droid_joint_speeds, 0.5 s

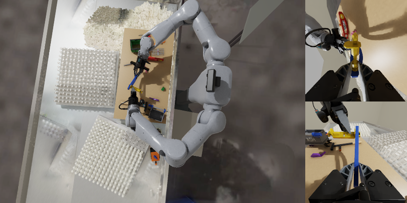R joints 2 -33 -22 -94 74 5 33, 481 -63 146, 28 82 -50, 94 -33 0, 10. L joints 149 51 -123 -90 19 -32 25, 495 35 194, 21 -85 -48, 15 51 -85, 14. Camera 334 175 1167, 1 -7 -100, -99 -10 0

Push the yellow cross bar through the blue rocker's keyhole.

[0.00, 0.00, 0.00, 0.00, 0.00, 0.00, 0.00, 1.00, -0.44, 0.34, 0.06, -0.27, -0.09, 0.18, -0.76, 1.00]
